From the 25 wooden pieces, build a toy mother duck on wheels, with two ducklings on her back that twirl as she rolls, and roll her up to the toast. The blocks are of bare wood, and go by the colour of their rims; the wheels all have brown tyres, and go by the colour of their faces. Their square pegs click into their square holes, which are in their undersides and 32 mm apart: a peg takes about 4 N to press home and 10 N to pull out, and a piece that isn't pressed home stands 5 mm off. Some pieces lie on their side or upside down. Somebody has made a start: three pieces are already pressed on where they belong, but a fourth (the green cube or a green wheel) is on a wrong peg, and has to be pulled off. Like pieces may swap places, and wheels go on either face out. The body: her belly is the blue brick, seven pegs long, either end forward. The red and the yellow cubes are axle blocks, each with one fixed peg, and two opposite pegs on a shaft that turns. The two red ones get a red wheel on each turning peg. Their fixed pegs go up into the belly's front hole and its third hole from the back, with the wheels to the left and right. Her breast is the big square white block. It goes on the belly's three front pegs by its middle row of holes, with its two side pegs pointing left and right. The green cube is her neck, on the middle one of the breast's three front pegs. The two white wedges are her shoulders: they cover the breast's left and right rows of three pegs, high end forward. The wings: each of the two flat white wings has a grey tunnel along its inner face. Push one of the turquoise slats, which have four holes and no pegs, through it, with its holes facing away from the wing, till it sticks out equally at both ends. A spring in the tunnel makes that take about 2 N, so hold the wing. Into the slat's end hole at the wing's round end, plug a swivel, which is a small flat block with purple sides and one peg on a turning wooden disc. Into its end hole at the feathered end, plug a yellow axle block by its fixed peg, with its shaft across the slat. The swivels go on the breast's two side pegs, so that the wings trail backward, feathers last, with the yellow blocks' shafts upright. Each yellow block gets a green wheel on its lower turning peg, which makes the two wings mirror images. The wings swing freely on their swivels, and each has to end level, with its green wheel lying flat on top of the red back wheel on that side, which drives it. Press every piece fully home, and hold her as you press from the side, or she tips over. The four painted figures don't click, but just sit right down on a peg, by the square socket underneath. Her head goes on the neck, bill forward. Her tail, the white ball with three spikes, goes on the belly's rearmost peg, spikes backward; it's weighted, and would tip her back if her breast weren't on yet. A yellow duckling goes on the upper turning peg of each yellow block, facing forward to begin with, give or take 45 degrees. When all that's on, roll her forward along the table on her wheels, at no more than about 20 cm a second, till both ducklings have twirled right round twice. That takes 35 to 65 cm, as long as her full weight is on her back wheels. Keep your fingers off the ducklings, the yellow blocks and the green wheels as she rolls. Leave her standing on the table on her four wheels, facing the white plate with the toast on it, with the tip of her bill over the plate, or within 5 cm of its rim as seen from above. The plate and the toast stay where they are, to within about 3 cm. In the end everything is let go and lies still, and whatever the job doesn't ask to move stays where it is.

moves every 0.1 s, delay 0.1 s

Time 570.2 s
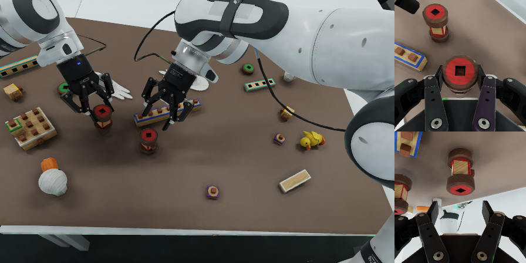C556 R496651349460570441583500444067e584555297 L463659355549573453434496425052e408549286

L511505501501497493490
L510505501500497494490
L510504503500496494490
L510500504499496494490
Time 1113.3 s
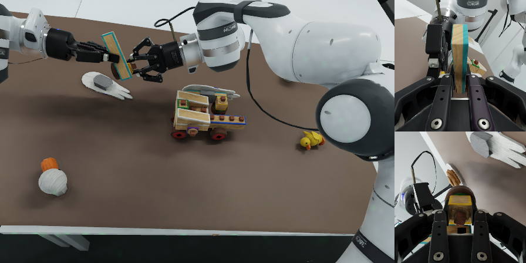C556 R471645392408532480538582456032e587571314 L471631387599512496502451413017e397553292

R502502497
R503501498
R503500498
R502499499
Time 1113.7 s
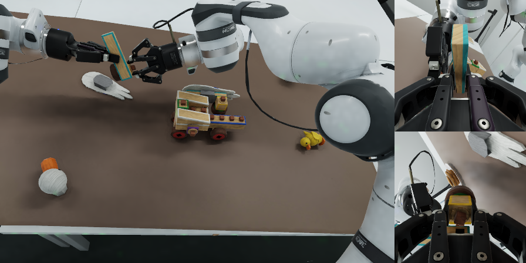C556 R470646391408533479538581456032e587571314 L471631387599512496502451413017e397553292

R502498499
R502498500
R502498500
R502498500
R502498499
R501498499
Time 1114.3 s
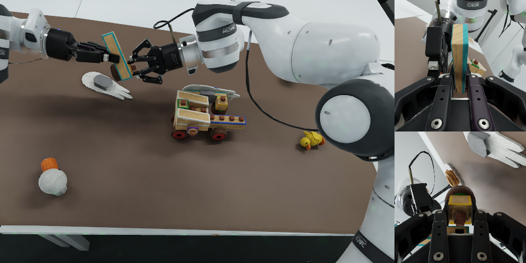C556 R471646392408533480538581456032e587571314 L471631387599512496502451413017e397553292

R501498498
R500498498
R500498498
R500498498
R500498498
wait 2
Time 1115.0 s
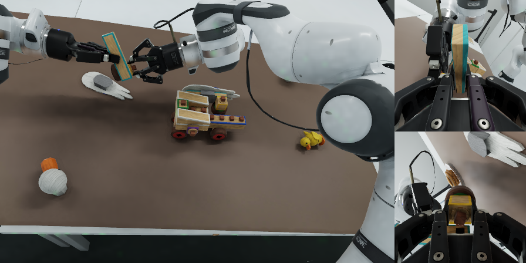C556 R471646391408533480539581456032e587570314 L471631387599512496502451413017e397553293

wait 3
R501499500500499499490
R502499499500498499490
R502498497
R501496495
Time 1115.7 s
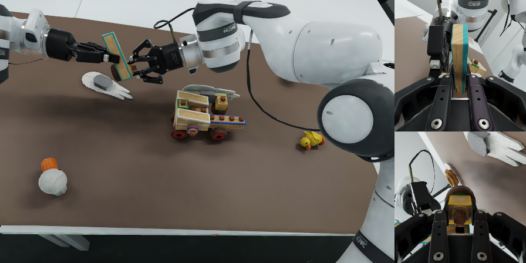C556 R471646391408533479539581457032e587570313 L471631387599512496502451413017e397553293

R501497495
R501498496
R501499497
R501500497
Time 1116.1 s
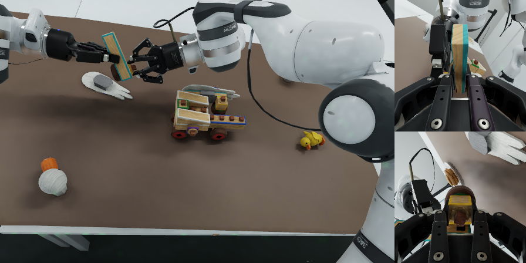C556 R471645390408533479539581457032e587569313 L471631387599512496502451413017e397553293

R501500497
R501500498
R501500498
hold
hold
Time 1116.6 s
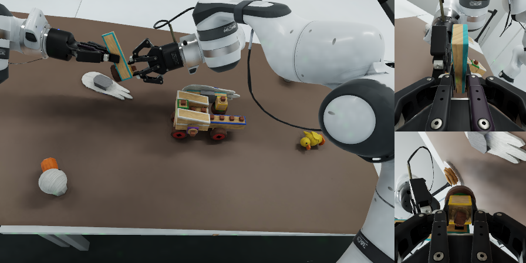C556 R471645390408533478540581458032e587569313 L471631387599512496502451413017e397553293

R501499500
R500499501
hold
hold
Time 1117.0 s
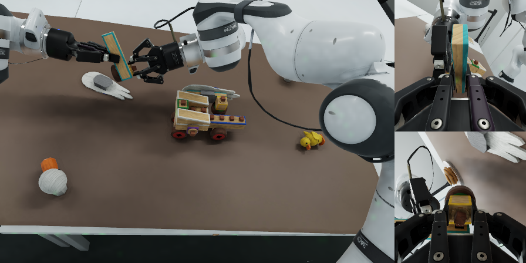C556 R472645390408533478540581457032e587569313 L471631387599512496502451413017e397553293

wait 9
R500499499
R500498497
R499497495
R499497493500499500490
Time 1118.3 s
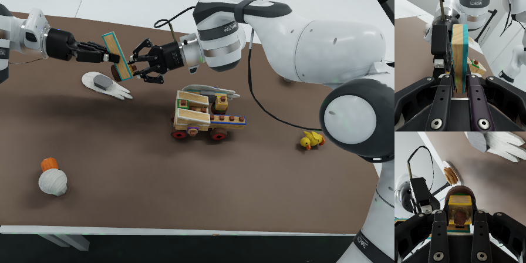C556 R472644390408534478540581457032e587569313 L471631387599512496502451413017e397553293

R499498494
R499498494
R499498494
R499498494
R499498494
R499498494
R499498494
R499498494
R499499494
R499500498
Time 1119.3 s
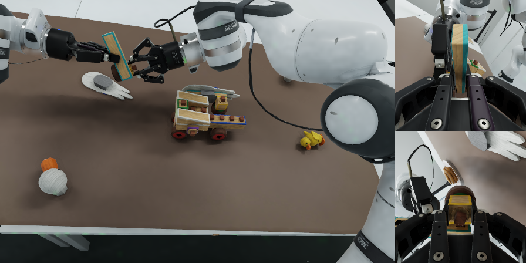C556 R472644389409534478540581457032e587568312 L471631387599512495502451413017e397553293

R498502502
R499504507
R499506510
R500507512500501499490
R500508513
